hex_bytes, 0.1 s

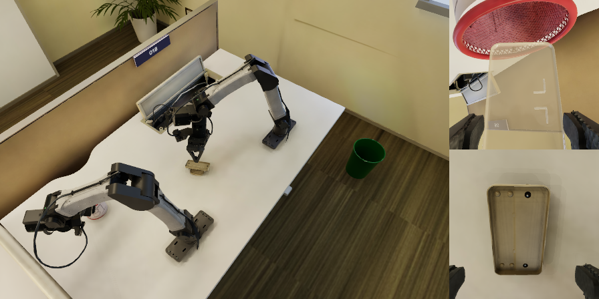R -104 1012 723, -5 92 -38, 17 38 91, 77. L -488 935 496, -12 57 81, -97 -23 1, 54. Camera 1095, 0 81 59, 100 0 0

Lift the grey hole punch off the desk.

7F98028447F67F58051137737FC7FA8338C884A909
